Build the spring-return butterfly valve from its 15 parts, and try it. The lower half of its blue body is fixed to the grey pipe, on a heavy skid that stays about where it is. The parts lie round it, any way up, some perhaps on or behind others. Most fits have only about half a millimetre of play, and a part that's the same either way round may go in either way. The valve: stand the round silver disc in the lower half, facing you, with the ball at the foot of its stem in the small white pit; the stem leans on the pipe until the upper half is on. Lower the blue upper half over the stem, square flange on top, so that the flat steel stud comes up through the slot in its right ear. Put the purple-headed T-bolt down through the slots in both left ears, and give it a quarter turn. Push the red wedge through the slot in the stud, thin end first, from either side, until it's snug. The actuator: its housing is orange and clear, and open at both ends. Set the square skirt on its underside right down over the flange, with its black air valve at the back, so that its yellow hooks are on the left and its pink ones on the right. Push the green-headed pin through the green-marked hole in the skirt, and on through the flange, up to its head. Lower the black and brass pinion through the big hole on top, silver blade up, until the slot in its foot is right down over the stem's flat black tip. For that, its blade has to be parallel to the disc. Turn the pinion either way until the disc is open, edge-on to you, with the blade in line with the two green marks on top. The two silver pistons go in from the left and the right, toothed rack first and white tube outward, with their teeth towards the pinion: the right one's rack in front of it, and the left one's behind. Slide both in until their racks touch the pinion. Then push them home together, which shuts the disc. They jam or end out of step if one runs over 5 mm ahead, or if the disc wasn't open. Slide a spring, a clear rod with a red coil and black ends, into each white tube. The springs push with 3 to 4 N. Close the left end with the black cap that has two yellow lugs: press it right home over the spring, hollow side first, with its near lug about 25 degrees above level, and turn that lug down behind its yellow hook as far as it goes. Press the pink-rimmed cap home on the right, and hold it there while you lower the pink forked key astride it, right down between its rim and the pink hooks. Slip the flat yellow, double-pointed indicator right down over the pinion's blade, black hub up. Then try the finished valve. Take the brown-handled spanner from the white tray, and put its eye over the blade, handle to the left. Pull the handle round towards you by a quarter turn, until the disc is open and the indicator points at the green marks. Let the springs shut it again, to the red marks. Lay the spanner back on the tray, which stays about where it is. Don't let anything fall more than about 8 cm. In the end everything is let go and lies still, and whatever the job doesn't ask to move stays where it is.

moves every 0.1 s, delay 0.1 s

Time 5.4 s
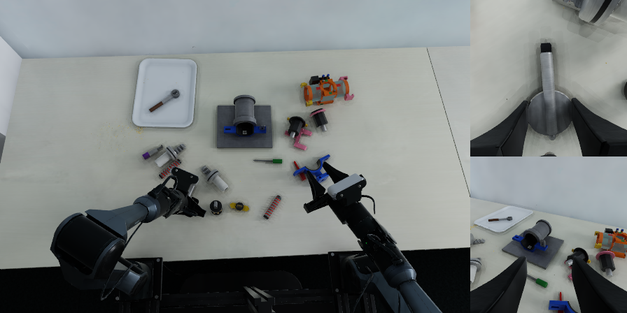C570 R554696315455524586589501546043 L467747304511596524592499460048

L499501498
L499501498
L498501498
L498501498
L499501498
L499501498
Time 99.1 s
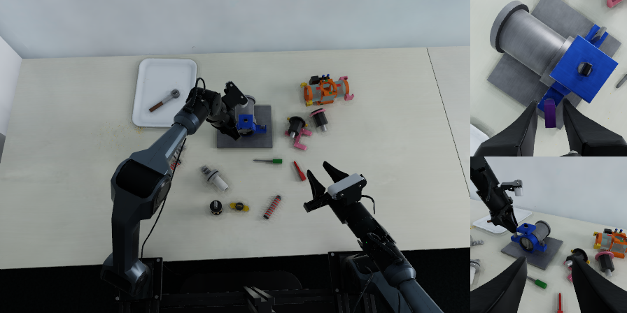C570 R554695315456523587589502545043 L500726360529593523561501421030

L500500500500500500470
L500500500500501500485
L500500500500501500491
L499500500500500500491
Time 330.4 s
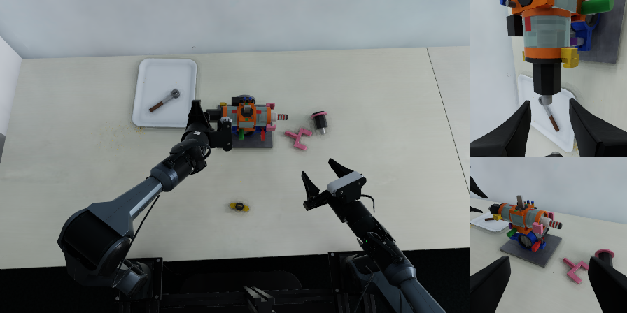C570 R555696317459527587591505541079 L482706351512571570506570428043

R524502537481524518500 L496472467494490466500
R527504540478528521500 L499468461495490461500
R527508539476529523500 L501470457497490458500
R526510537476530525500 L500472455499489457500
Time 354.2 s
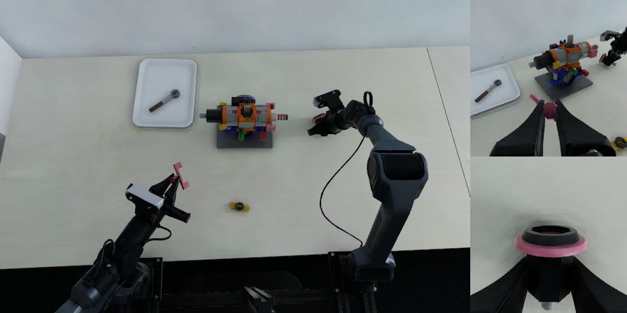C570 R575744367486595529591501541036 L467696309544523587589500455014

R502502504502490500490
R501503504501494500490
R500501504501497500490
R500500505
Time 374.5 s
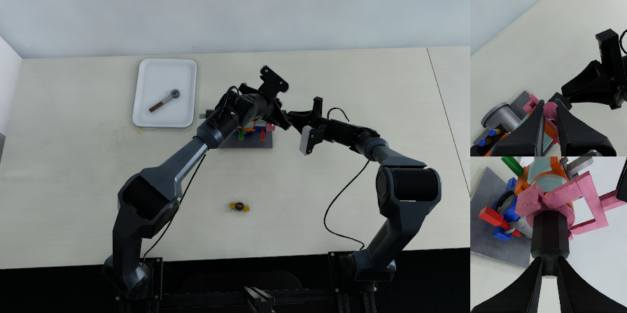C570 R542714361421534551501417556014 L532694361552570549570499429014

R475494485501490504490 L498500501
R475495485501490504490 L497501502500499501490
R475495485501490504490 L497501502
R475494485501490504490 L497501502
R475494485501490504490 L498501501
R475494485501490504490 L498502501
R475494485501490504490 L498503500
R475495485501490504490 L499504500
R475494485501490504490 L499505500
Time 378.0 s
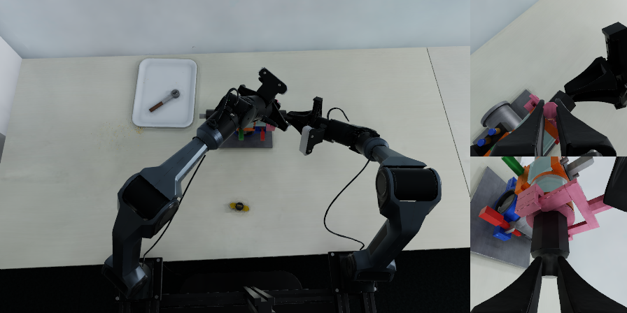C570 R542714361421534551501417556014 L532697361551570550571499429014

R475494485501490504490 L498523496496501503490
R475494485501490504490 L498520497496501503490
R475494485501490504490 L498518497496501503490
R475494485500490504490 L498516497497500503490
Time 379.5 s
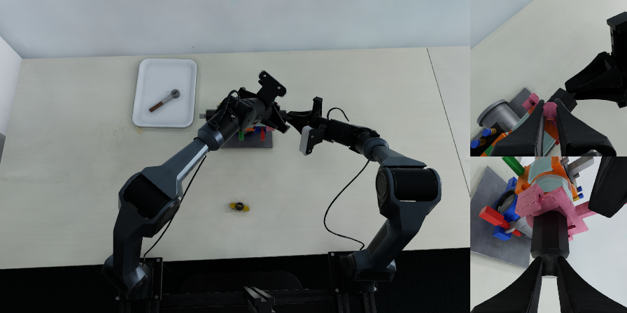C570 R542714361421534551500417556013 L532700361551571549570499429014

R475494485500490504490 L500497500
R475494485500490504490 L500497500
R488497492500495502516 L500492501501500499516
R498500498500499500516 L501488503503500498516
R499500499500500500513 L501487503503500498513
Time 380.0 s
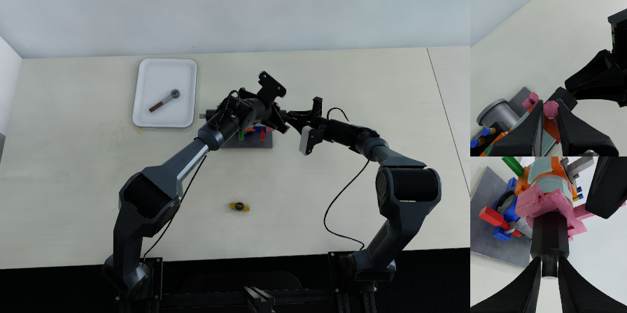C570 R541714361421534551500417556021 L531701361550572549570499429022

R502500496 L501482502504500497500
R505498494 L500478500504500496500
R509496490 L496474497504500496500
R512495489 L495469495505500496500
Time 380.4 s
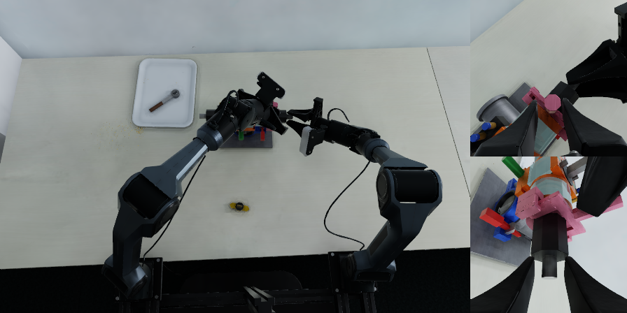C570 R542713360421534552501417556028 L530701360549573548570499429029

R514496489 L496468495505500496500
R512497490 L497470496504500496500
R510498491 L498473497504500496500
R509499492 L499476498504500496500
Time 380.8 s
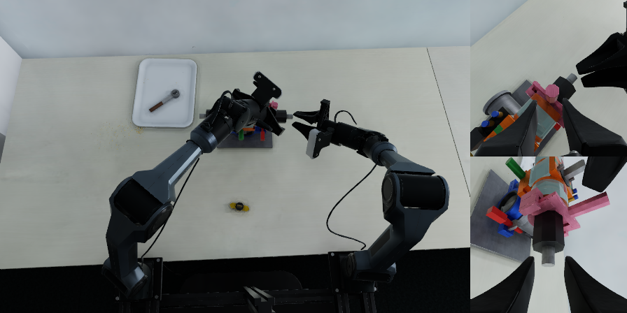C570 R546711357421534552501417555028 L527697358549572548570499429029

R508499492 L499476498504500496500
R508499492 L499476498504500496500
R508498493 L499475498504500496500
R506499494 L501477500504500496500
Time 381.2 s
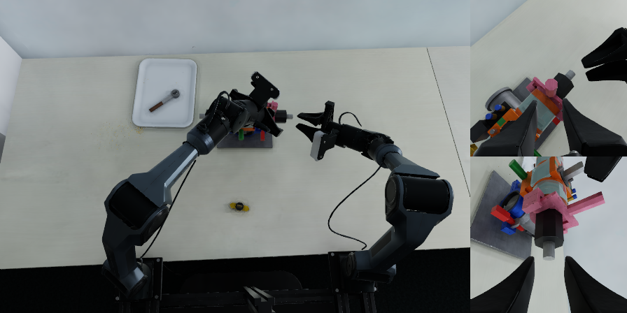C570 R548710356421533552501417555028 L526695356549573548570499429029

R503500496 L502480501504500496500
R501501497 L503481502505500495500
R501502497 L504481503505500495500
R501502497 L505481503505499495500
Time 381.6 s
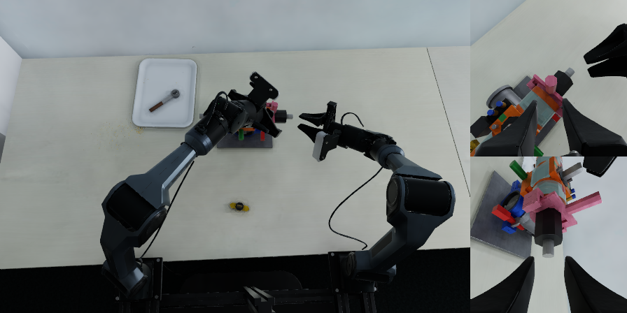C570 R549710355421533552501417555028 L525695355549573547570500429029

R501501497 L505479504505499495500
R501501498 L505482504504499495500
L503486504503499497500
L503491503502500498500
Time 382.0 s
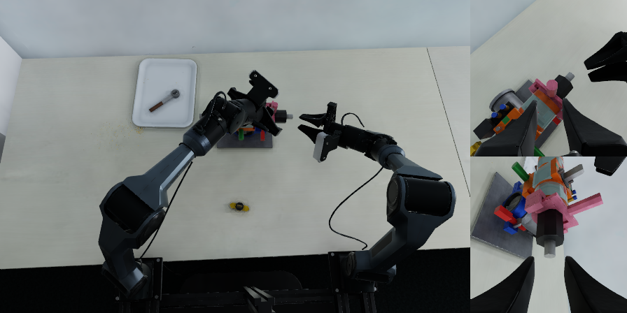C570 R549710355421534551500417555028 L525691356550571550570500429029

L502495501
hold
hold
hold
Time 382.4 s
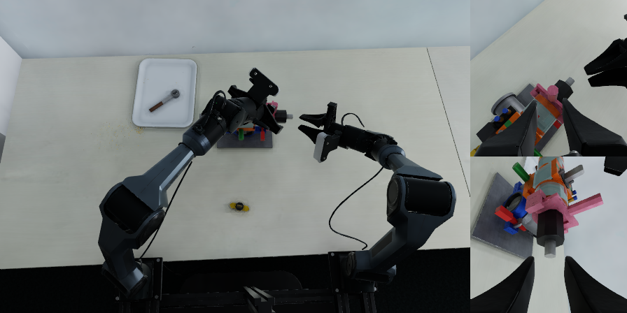C570 R549710354421534551500417555028 L526690357551569551570500429029

R496493497497504503514 L498505491500500500523
R492486493495508505514 L496510482500500501523
R489476487492515509507 L491520469501501502512
R488470484490520512500 L488528460501502504500
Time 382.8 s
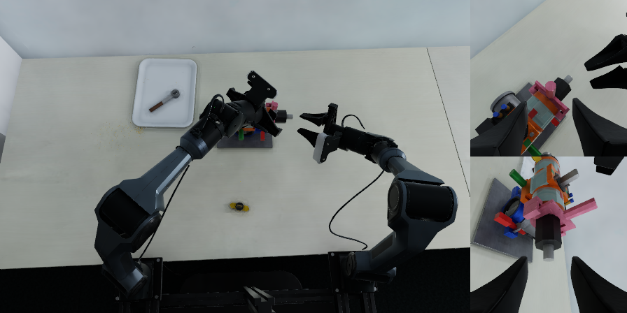C570 R548707352422533553505419558041 L525690354552568552571500429051

R491467476487525518500 L482536451501504504500
R494468470485528522500 L479540446501504504500
R499474464482529525500 L476544444501506503500
R504480461481528527500 L475547443501506503500
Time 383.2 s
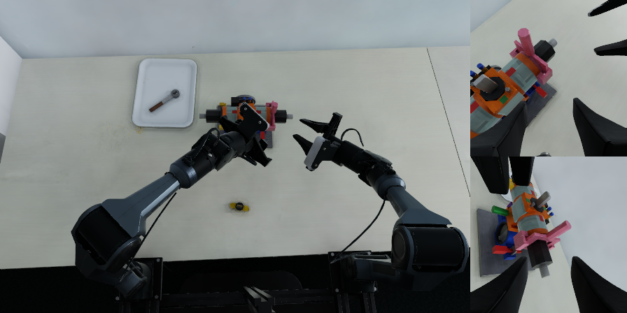C570 R545696342432528567535432564041 L519701337551570551569503427052

R509489459481526529500 L475548444501507502500
R513496458481525530500 L475547444500508501500
R515503461482522529500 L474545443499509500500
R516508464483520528500 L472543442498509500500
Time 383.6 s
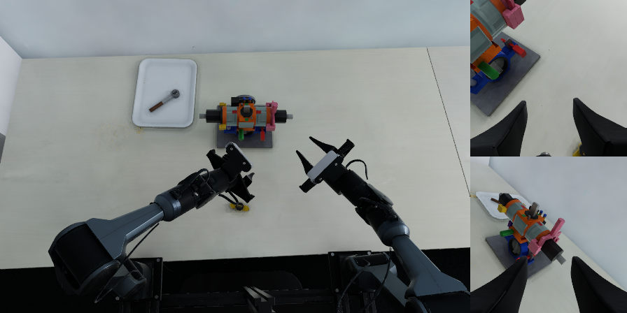C570 R547692327445524580570462560041 L510715318553570547563504423052

R514511471485516524500 L473539445498509499500
R513513476487513520500 L474534448497509499500
R511511483490510515500 L479527456497508499500
R508509487492507511500 L483523462497507499500
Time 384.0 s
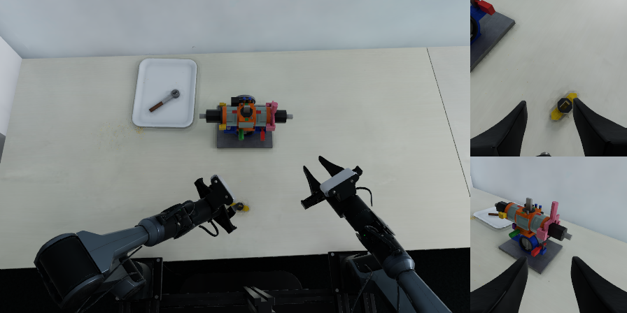C570 R551695317453524585586491550041 L502727301558571541556502417052

R505506493495504506500 L493520478498505500500
R502504497497502503500 L501518491499503500500
R501502499 L503514497
L500511496
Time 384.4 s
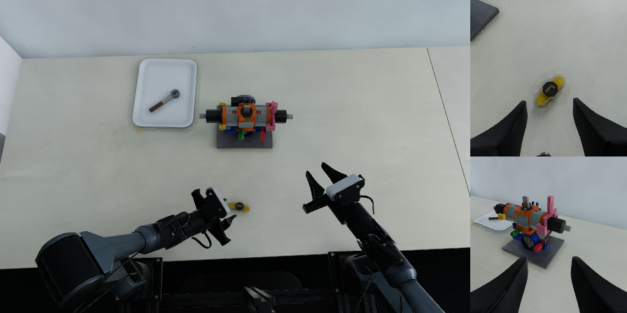C570 R553696315455524586589500546041 L500731296561569538553500415052

L498509495498501503500
L497509495498501503500
L496509495498501503500
L496509495498501503500
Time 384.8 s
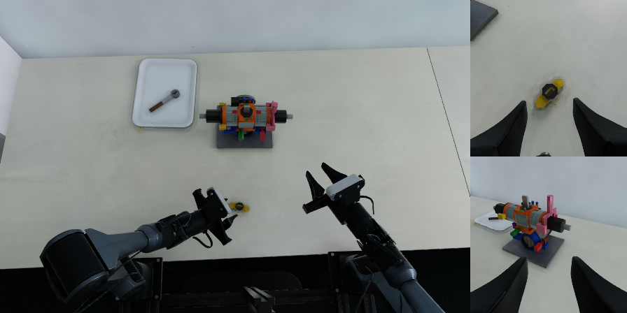C570 R553696315455525586589500546041 L501731296562569538553500415052

L497508495499501503500
L497506496
L497504497
L497503498
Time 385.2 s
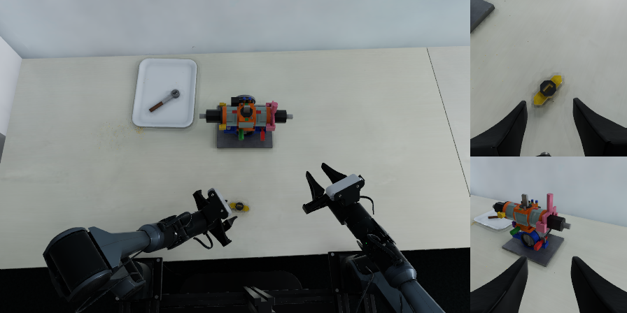C570 R553696315455525586589501546041 L501733295561570537552500415052

L498502499
hold
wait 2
L507507504
L512513508
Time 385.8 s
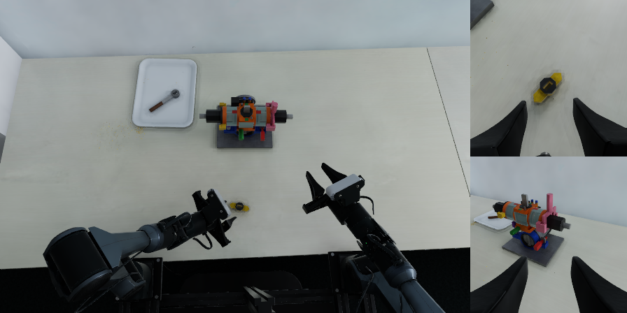C570 R553696315456525586589501546041 L500734294560571536552500415052

L516512511
L519506513502500497500
L519504512502500496500
L517503511502500496500
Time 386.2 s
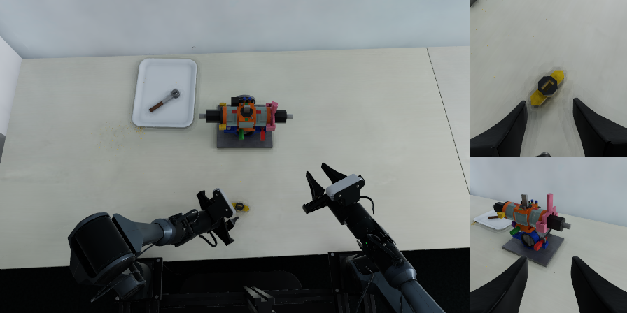C570 R553696315456525586589501546041 L503740296558573535552500415052

L515501509502500496500
L513500509502499497500
L512499508502499497500
L512499508502500497500
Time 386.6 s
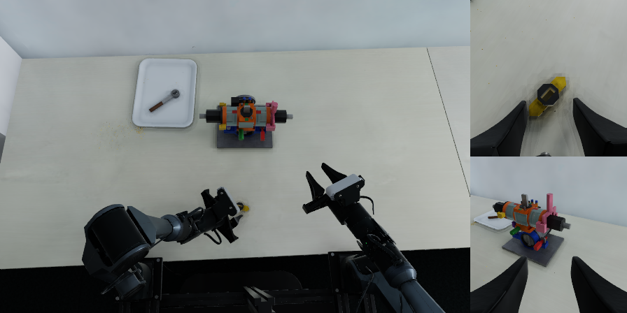C570 R553696315456525586589501546041 L505743298558573535552499415052

L512499508502500497500
L511498507502500497500
L510496506502500497500
L508494505502500497500
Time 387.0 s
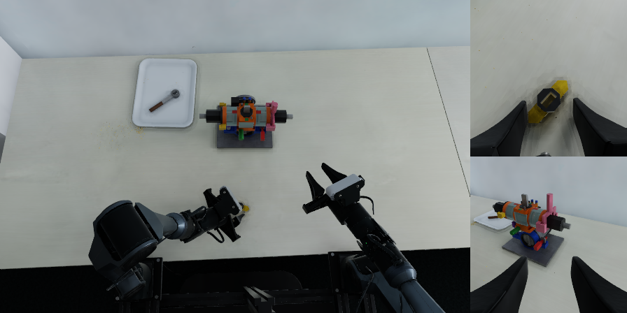C570 R553696315456525586589501546041 L507745299558573535552499415052

L507494505502500497500
L507494505502500497500
L507494505502500497500
L506495504502500497500
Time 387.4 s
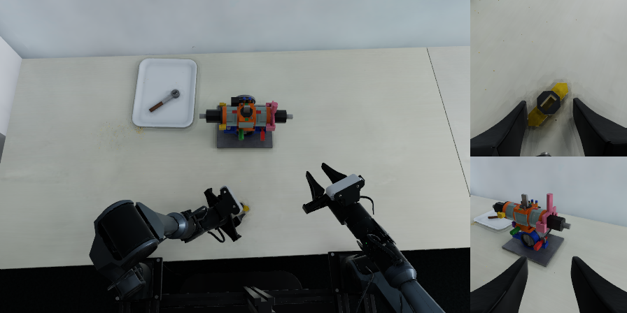C570 R553696315456525586589501546041 L507744299559572536552500415052

L503497503
L501499501
hold
hold
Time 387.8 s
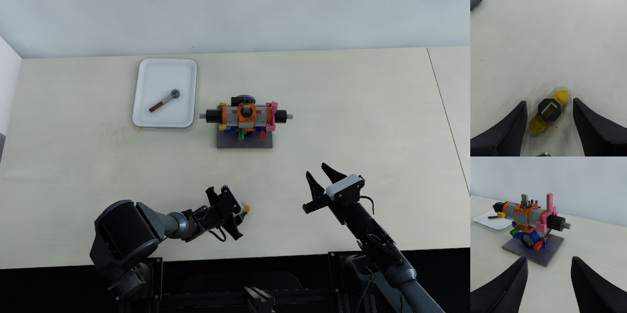C570 R553696315456525586589501546041 L509743300561571537552500415052

hold
L500500500500500501460
L500500500500500501460
L500500500500500500463
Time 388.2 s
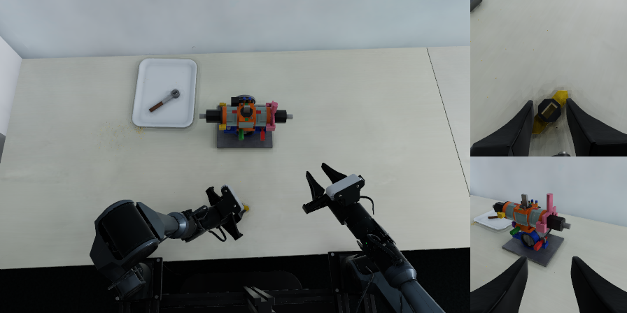C570 R553696315456525586589501546041 L509743300561570537552500415031

L499501499499500501477
L499501499499500501477
L499501499499500500477
hold
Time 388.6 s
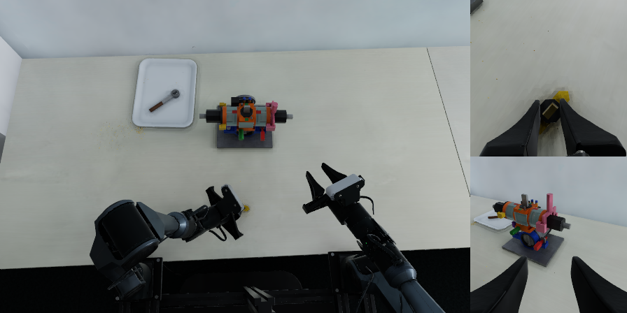C570 R553696315456525586589501546041 L509743300560571537552500415024

hold
hold
hold
L499490500
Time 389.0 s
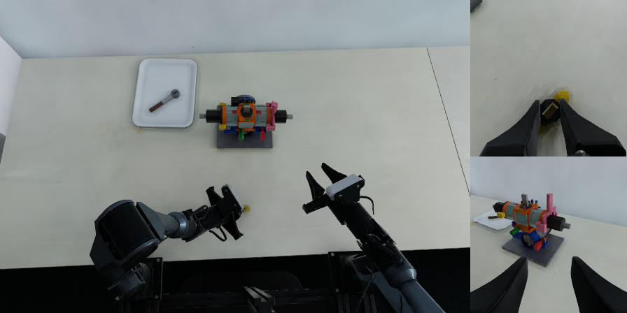C570 R553696315456525586589501546041 L509743300561571537552500415024

L499479499
L503468513501498501490
L508460528503495501490
L512454546504492501490
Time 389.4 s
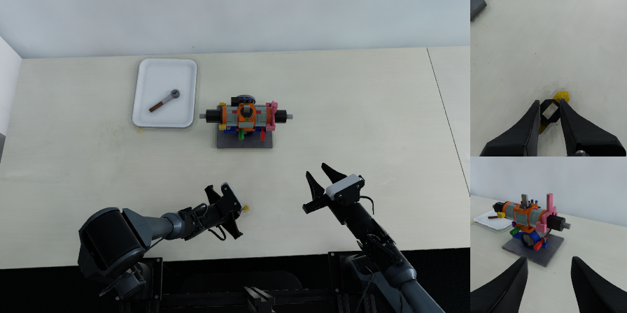C570 R553696315456525586589501546041 L509738301559572537553500415024

L511451557504490501490
L508447562503489501490
L506443561502489501490
L504441559501491500490
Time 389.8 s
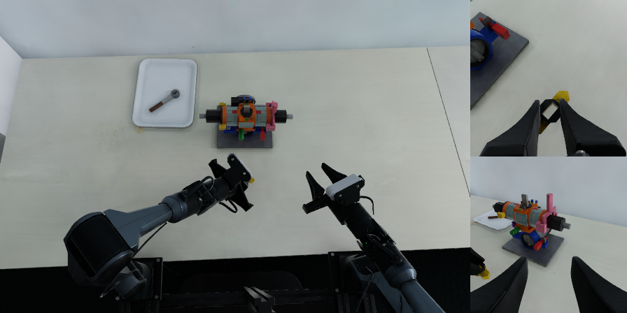C570 R553696315456525586589501546041 L512723320552572546563504422024

L503440557500492499490
L503442557499494498490
L504446557498496498490
L503453554498498498490
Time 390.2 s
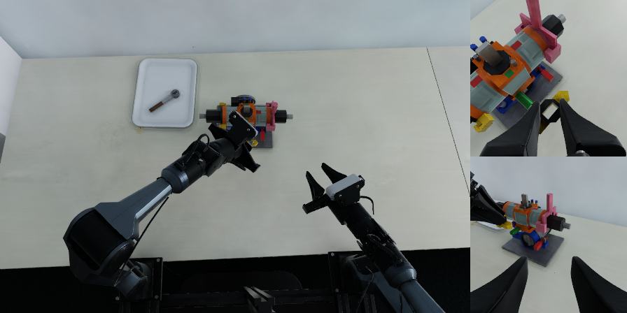C570 R553696315456525586589501546041 L513703340548572551570504429024

L503457551499500497490
L501467542499501497490
L501475534500502497490
L501492519
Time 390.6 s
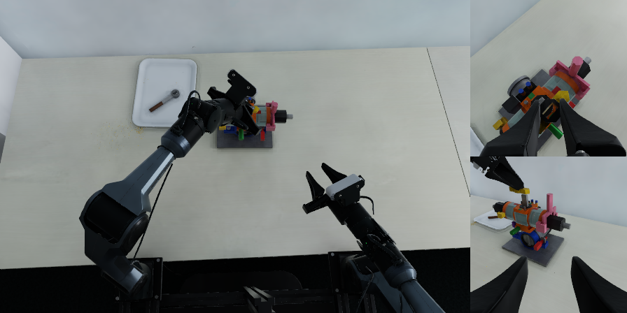C570 R553696315456525586589501546041 L512690357549571551571501430024

L502505509
L503507502
L503503502
L502499502
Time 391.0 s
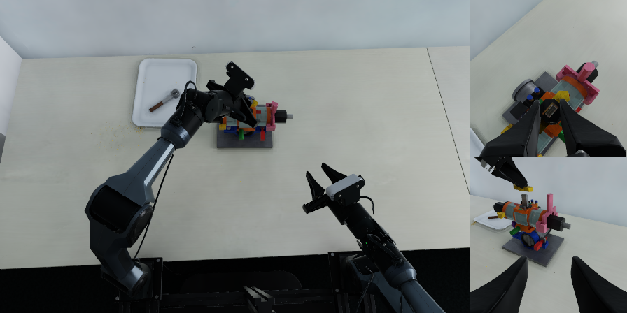C570 R553696315456525586589501546041 L512691361549572549571500429024

L502497502
L502497502
L502497502
L502497502
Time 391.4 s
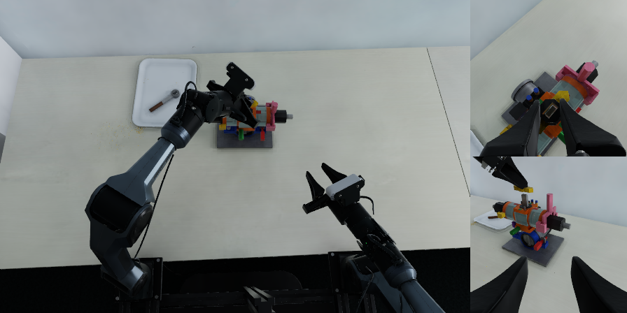C570 R553696315456525586589501546041 L512692361550571549571500429024

L501498501
hold
hold
hold
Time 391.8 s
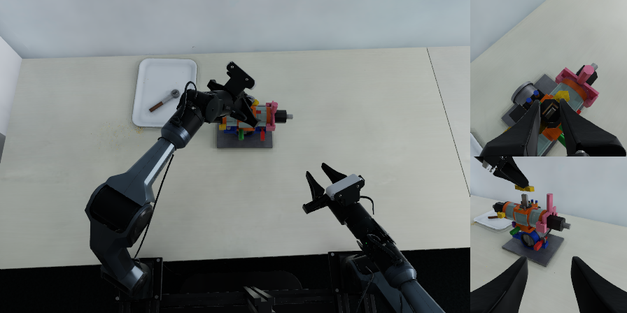C570 R553696315456525586589501546041 L513691361551570550570500429024

L500502500
L499504499499500501490
L499505499
L499506499498500501490
L499507499
L500508499
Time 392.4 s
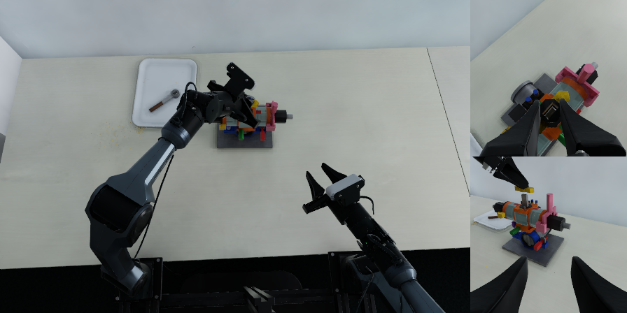C570 R553696315456525586589501546041 L513692361550571550570500429024

L500509499
L500509500
L500506500
L500504500
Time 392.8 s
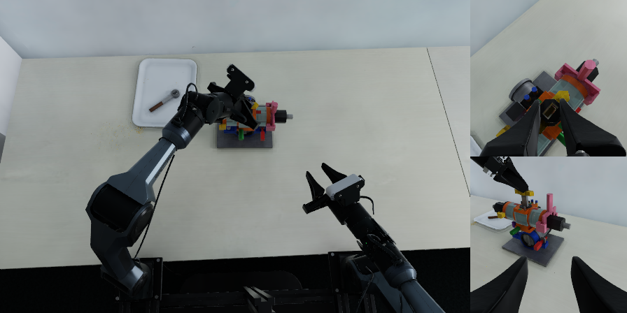C570 R553696315456525586589501546041 L513694361550571549570499429024

L500502501
L500502500
L500502500
L500502500
L500502500
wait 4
L500502500
L500503500
L500504500
L500505500
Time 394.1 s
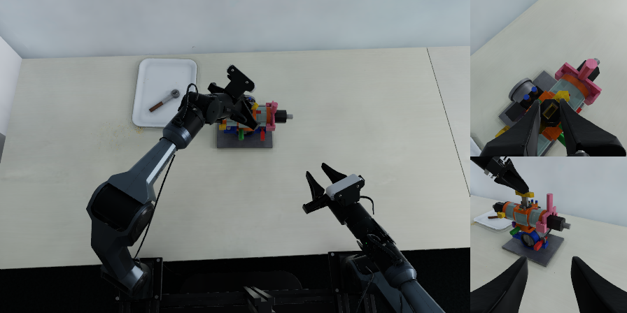C570 R553696315456525586589501546041 L513695361550572549570499429024

L500506500
L500507500
L500506500
L500507500
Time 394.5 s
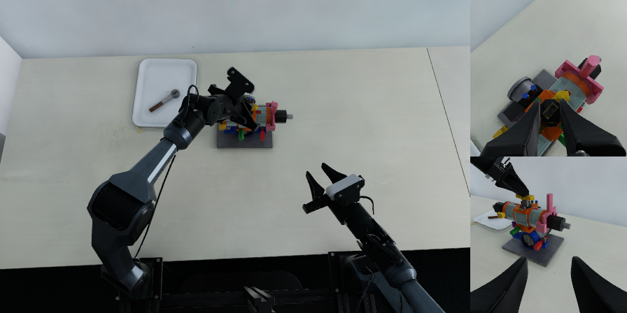C570 R553696315456525586589501546041 L513697361550572548570499429024

L500507501
L500506500
L500506500
L500507500
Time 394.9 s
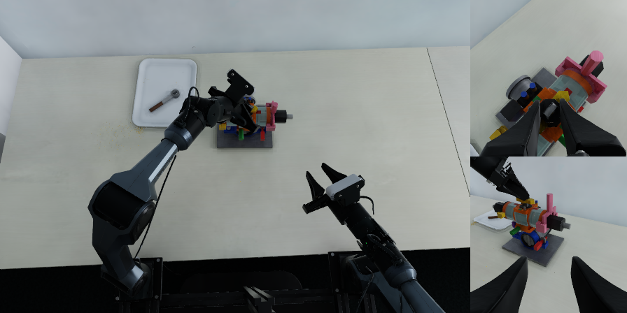C570 R553696315456525586589501546041 L513699361550572548570499429024

L500506500
L500505500
L500505500
L500505500
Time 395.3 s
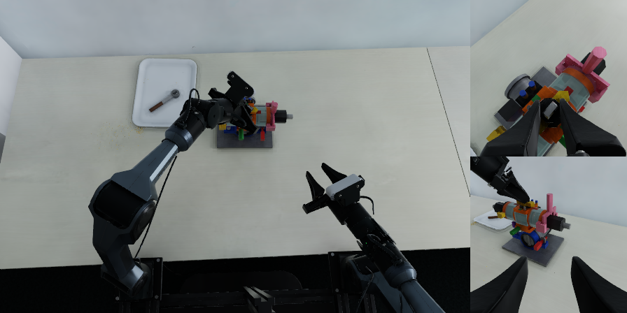C570 R553696315456525586589501546041 L513701361550572548570499429024

L500506500
L500504500
L500503500
L500503500
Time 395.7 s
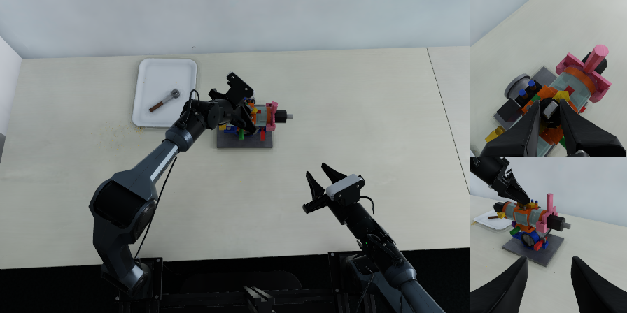C570 R553696315456525586589501546041 L513702361550571549570499429024

L500503500
L500503500
L500503500
L500503500
L499502500
L500502500
L500502499
L500502499
L499502500
L499502499
L500502499
L500502499
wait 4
L500501500500500500514
L500500500500500500514
L497497498500500500511
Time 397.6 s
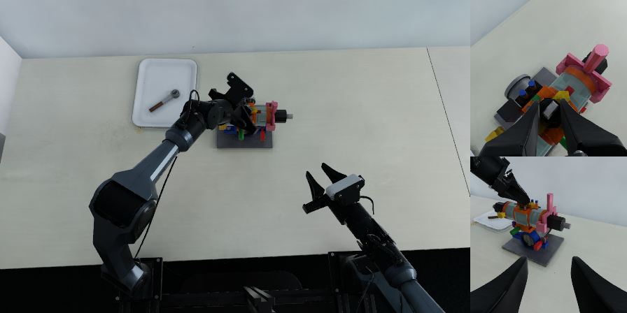C570 R553696315456525586589501546041 L513703361550571549570499429030

L495489497
L487477488
L478465480
L482467483
